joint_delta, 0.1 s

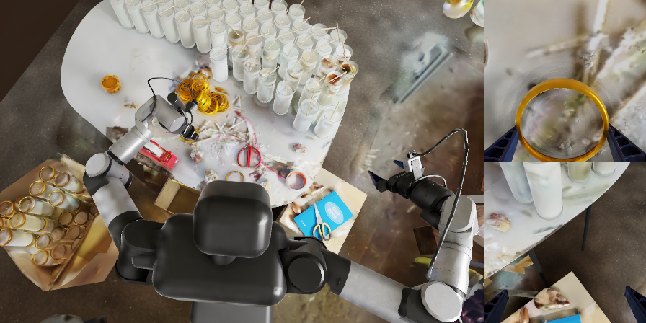R joints 60 -84 -56 -87 33 -58 20, 331 -527 191, 71 37 -60, 45 -89 -2, 103. L joints -63 55 -44 -84 70 83 78, 482 216 25, 22 -11 -97, -46 -89 -1, 77. Camera -7 -45 1110, 33 2 -94, 7 -100 1

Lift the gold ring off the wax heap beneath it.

L509492496513495487509521
